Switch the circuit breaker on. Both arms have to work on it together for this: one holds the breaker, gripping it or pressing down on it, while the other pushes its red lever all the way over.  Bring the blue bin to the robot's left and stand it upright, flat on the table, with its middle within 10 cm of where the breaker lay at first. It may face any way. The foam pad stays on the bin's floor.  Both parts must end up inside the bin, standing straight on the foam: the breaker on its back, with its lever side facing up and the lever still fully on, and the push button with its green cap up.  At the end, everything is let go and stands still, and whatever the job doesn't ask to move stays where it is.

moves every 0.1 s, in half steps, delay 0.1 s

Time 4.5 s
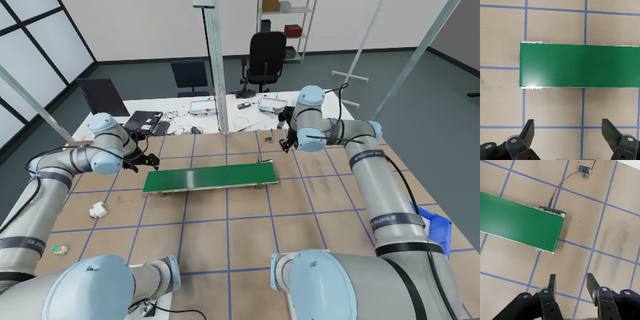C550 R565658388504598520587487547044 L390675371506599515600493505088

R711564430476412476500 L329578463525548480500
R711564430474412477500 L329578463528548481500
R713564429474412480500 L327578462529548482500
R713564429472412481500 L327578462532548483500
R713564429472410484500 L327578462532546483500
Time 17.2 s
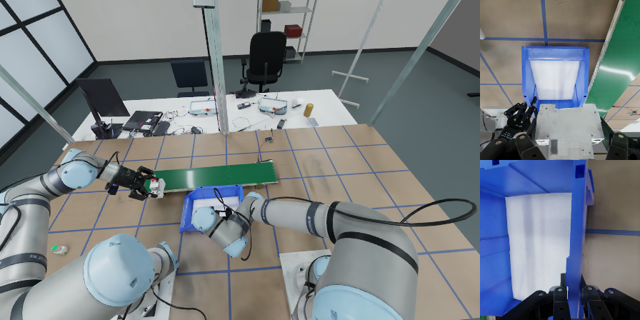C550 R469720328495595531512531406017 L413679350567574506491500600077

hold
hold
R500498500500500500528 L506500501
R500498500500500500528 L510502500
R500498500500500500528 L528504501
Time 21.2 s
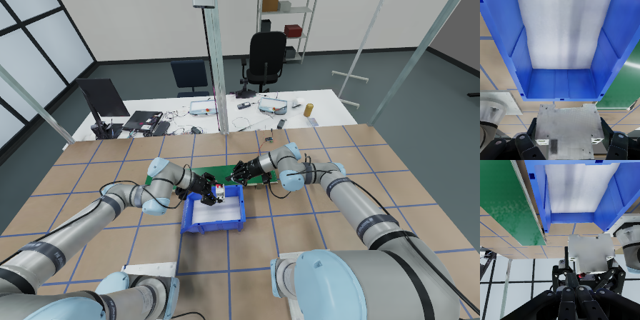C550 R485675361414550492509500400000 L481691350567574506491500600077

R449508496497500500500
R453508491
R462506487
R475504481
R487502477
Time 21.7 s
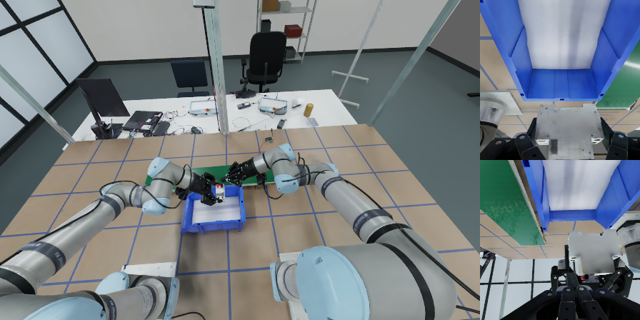C550 R479676360414550492509499400000 L481691350567574506491500600077

R494498476
R499494476
R499492476
R500492477
R501490479
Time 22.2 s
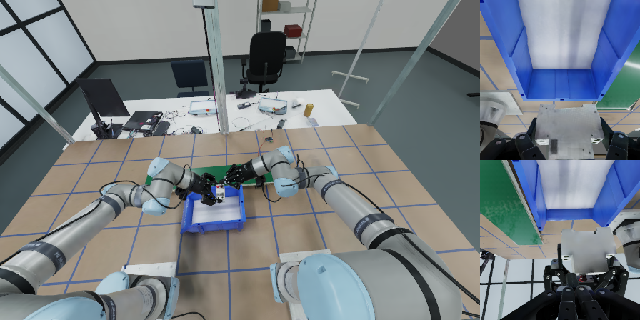C550 R479676356414550492509499400000 L481691350567574506491500600077

R501490482
R502492486
R500494490
R501496494
R500498497
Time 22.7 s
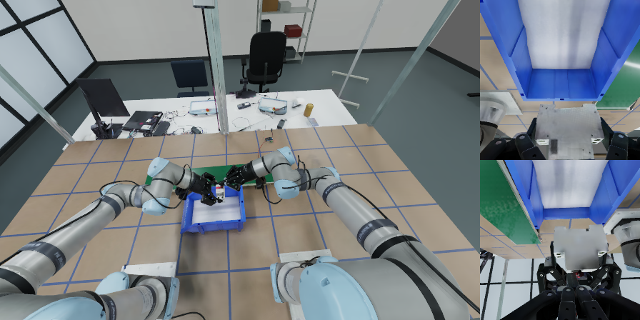C550 R479675354414550492509499400000 L481691350567574506491500600077

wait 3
R508494501
R517488502
R544472504
R566456507
R602440514502500493540 L500512500
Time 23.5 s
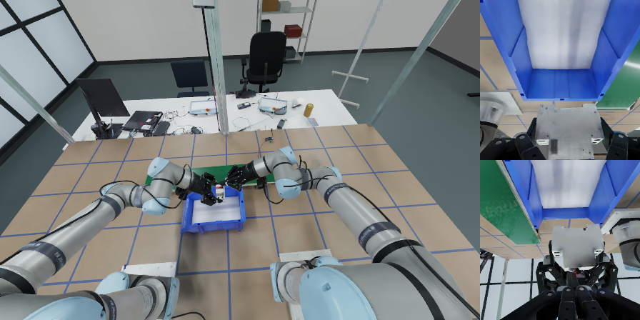C550 R482673354414550491509499400000 L481691350567574506491500600077

R632428520502500486540 L500522500
R663430528505500471540 L498554497500504497490
R687434535504500456540 L498582494499506496490
R697442539504500446540 L498616494501506494490
R701448541505500441540 L498640494501504494490
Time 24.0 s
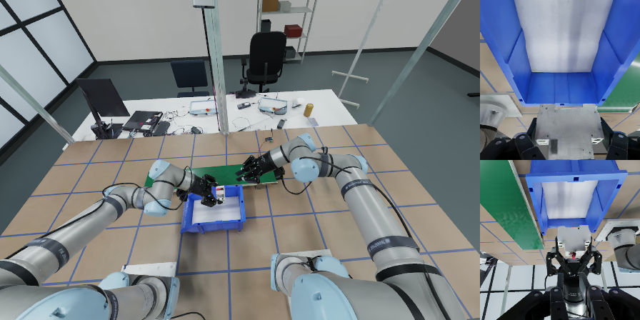C550 R504664358421561492509499400040 L481698350568573505492500600077

R690454540505500441540 L498652494
R678458537504500444540 L498656494
R651466532505500451540 L498642494
R629472529504500459531 L501626494
R597478524504500469517 L501600494
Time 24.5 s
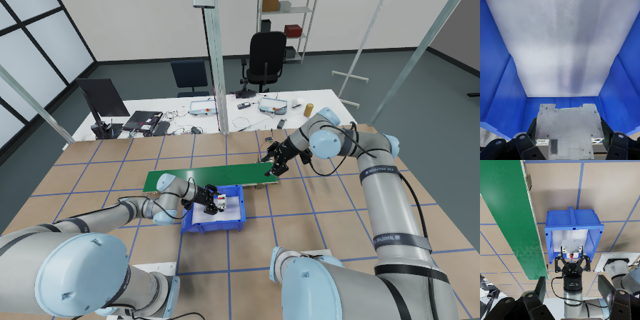C550 R530657364442581494509499400080 L480720350569572505493500600077

R572484518503500478508 L499580496
R545490513502500486506 L500566497
R527494509501500492500 L500558497
R515496506 L500548497
R508498504 L500542497
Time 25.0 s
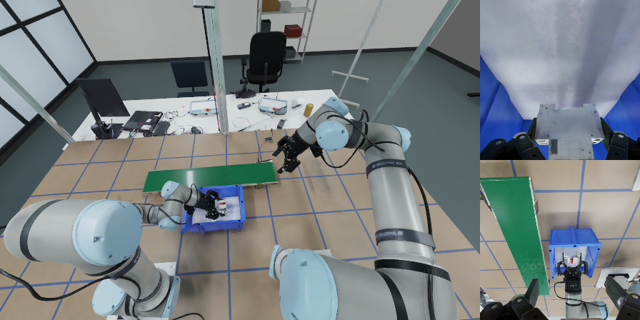C550 R538656366450586495509499400088 L480731350569572505493500600077

R505498504 L500530497
R502500503 L500520497
L500512497
L500506497
L500502497
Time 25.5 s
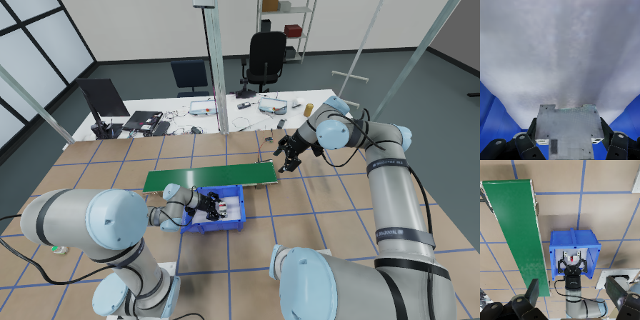C550 R539655366450587495509499400088 L480734350569572505493500600077

hold
hold
hold
L499500498498500501514
L499498498498500501512
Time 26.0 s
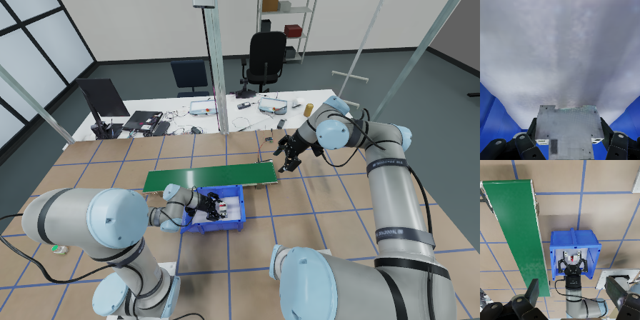C550 R539655366450587495509499400088 L480734350569572505493500600077

L499498498498500501512
L500498500498500501512
L498488501500500500512
L498476501
L497446502
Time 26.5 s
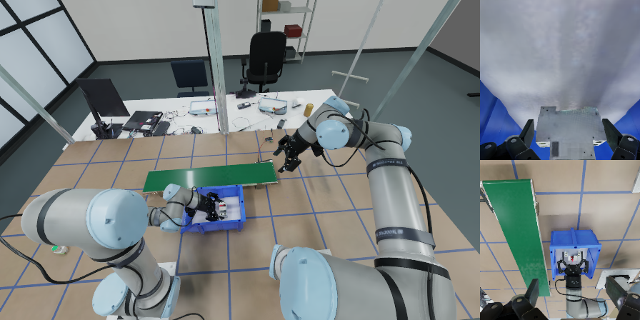C550 R539656366450587495509499400088 L480734349569572504493501600088

L494418502
L488380501
L486350501
L481344508499502506460
L480348513496504511460
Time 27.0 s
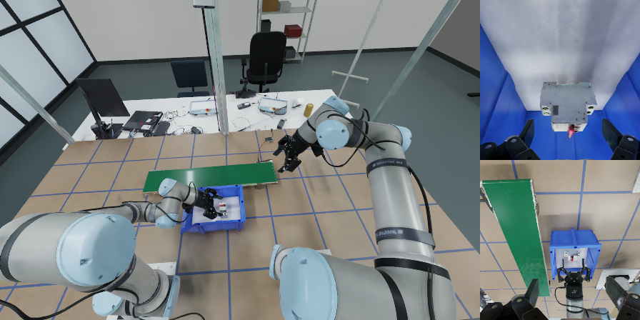C550 R539656366450587495509499400088 L479719350569572504493501600088

L471382535486506528460
L464412555479510544490
L457444581469514567466
L449466600461516583481
L446480607460518589500
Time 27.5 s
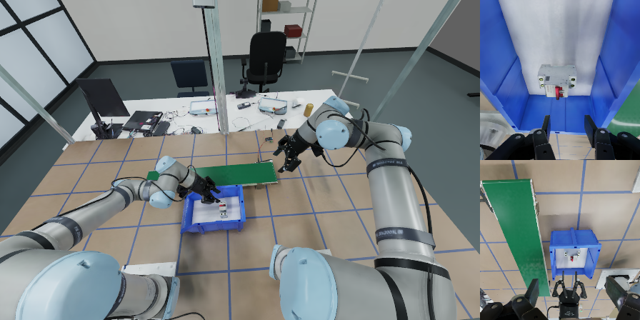C550 R539656366450587495509499400088 L474705357552585493497510599048

L448486609460518589500
L455488596466516580500
L461490583471512568500
L471492563479510552500
L478494547485506539500
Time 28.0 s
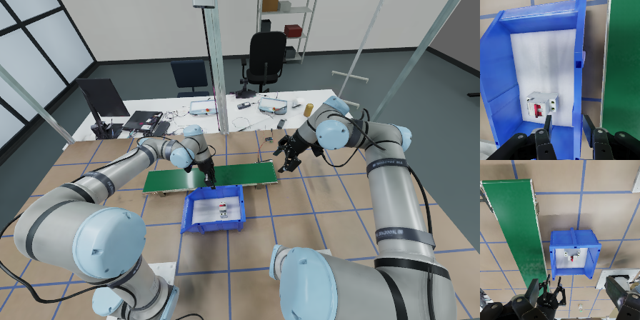C550 R539656366450587495509499400088 L467704372512596473497527596045

L485494529491504525500
L492496516494502515500
L496496508496502508500
L498496504
L500496503
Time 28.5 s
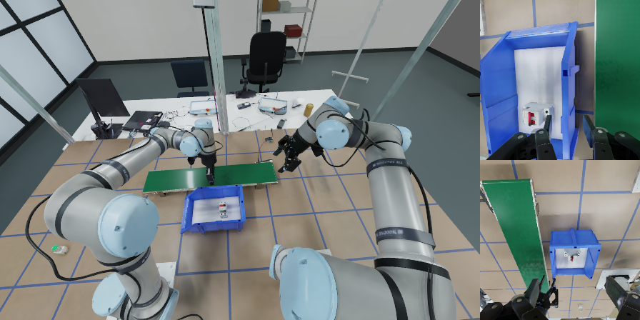C550 R539656366450587495509499400088 L465704376502595469495531595045

hold
hold
hold
hold
hold
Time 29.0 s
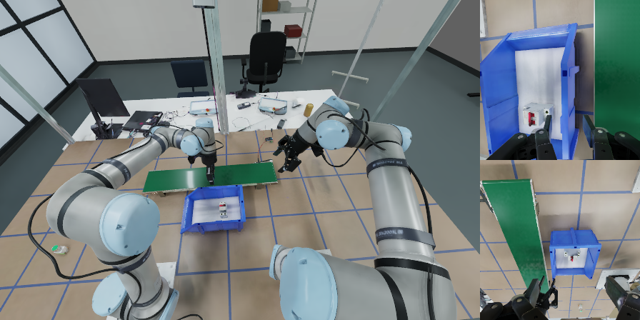C550 R539656366450587495509499400088 L465703376501595469496531595045

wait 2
L499512496
L501522492
L501544484
L500562477
L500570474
L500574474
L500576474
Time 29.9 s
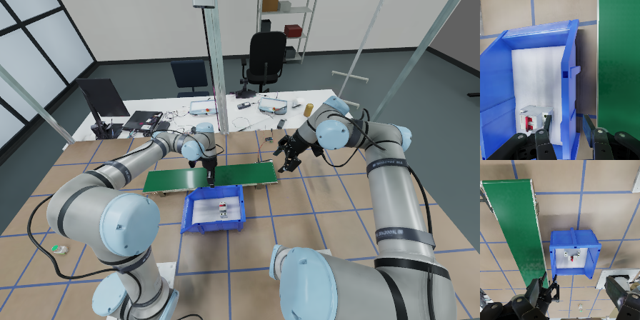C550 R539656366450587495509499400088 L465711373501595469496531595045

L500574474
L500564477
L501554482
L502538486500500500460
L501524492500500500460
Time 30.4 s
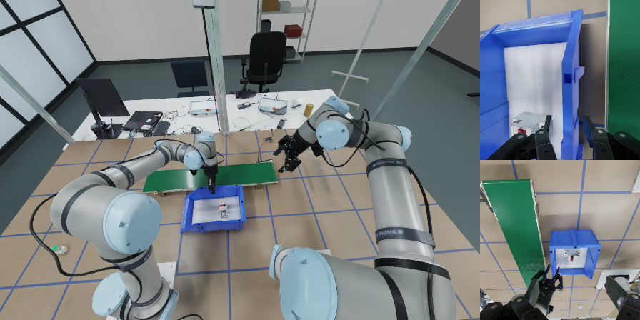C550 R539655366450587495509499400088 L465720370501595469496531595045

L501512494500500500460
L500506497
L500502497500500500465
L499500498500500500480
L499500498500500500485
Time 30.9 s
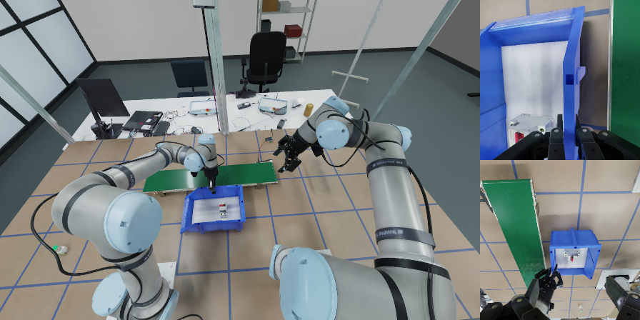C550 R539655366450587495509499400088 L465721370501595469495531595015

L499498498500500500485
L499490498500500500485
L499482498
L499460498
L500440500
L501428502
L501424502
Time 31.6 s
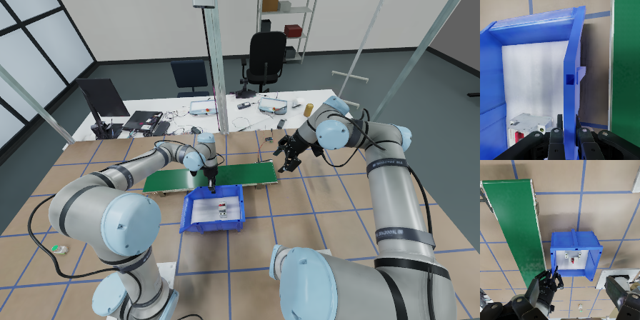C550 R539655366450587495509499400088 L465717369501595469495531595015

L501434502
L501446502
L501462502
L501476502
L501484502
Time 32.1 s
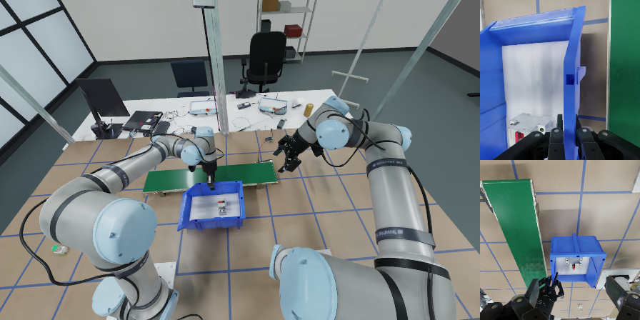C550 R539655366450587495509499400088 L465710369501595469495531595015

L500490500
L498492501
L500494503
L500494503
L500496503
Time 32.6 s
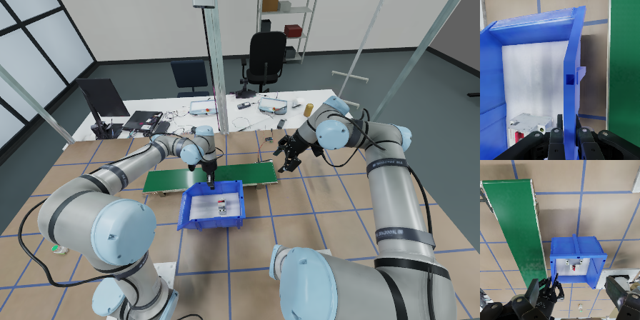C550 R539655366450587495509499400088 L465709369501595469495531595015

hold
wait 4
L492500499
L483498498
L456492496
L431486493
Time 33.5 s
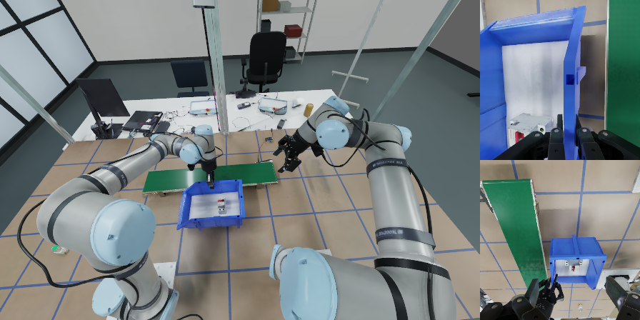C550 R539655366450587495509499400088 L464708370501595470495530595015

L394478491
L365470489500502500490
L329462488
L304458485500504500490
L284454483500506500490
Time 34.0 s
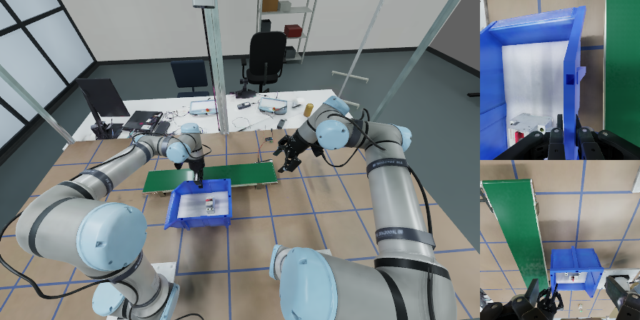C550 R539655366450587495509499400088 L445703369501595470496530595015

L273452481
L268456482
L264460483498506501490
L263468484
L259476487498506501490
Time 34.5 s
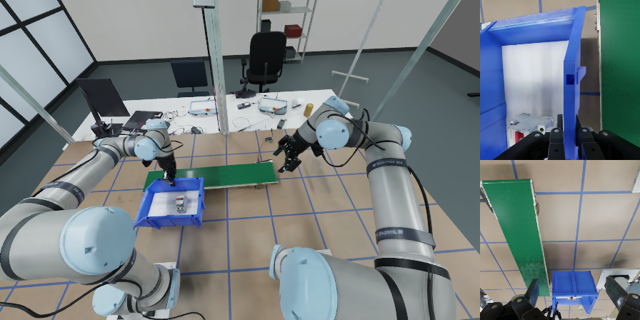C550 R539655366450587495509499400088 L411696367500595470499530595015

L259484489500506500490
L257492491500506500490
L257496493500506500490
L257500496500506500490
L256504502500508500490
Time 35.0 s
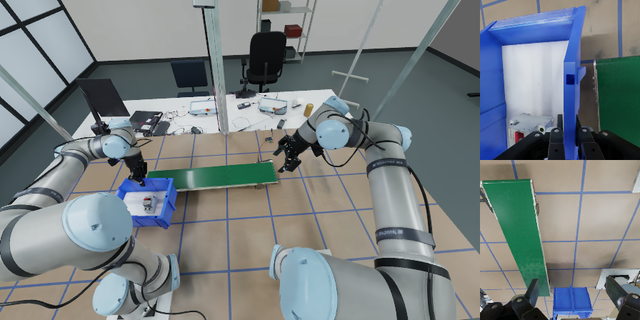C550 R539655366450587495509499400088 L375694366499595470502530595015

L257508506498508501490
L256512512498508501490
L257516516498508501490
L268524523500508500490
L278532530500510500490
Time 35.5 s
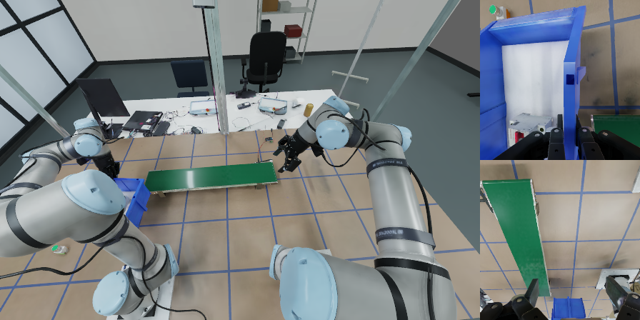C550 R539655366450587495509499400088 L339696368498595470505530595015

L301540538500510500490
L322546542500510500490
L357558537500508500490
L386570533498506501490
L423582522
